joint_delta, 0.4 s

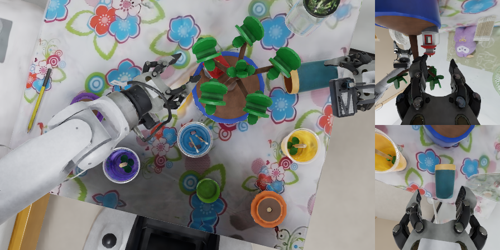R joints 3 -54 -34 -54 -84 -46 -40, 489 -214 92, -5 54 -84, 89 40 20, 90. L joints 80 -52 -52 -104 -121 0 11, 437 95 132, 72 -58 -38, 62 78 -1, 48. Camera 281 65 849, 6 0 -100, 24 -97 2

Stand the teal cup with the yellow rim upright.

R464443492606483512435501 L500500500500500500500501
